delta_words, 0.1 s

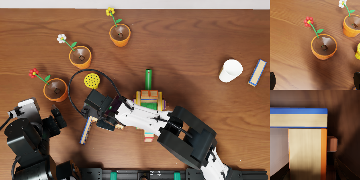R -120 885 199, -30 95 7, 25 0 97, 43. L -294 683 170, -30 58 76, 93 0 37, 90. Camera 901, 0 94 34, 100 0 0

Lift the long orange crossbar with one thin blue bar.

R right 2 down 1 near 1 tipaway 0 close 43 L up 8 away 1 tipaway 1 cw 1 tipleft 1 open 1
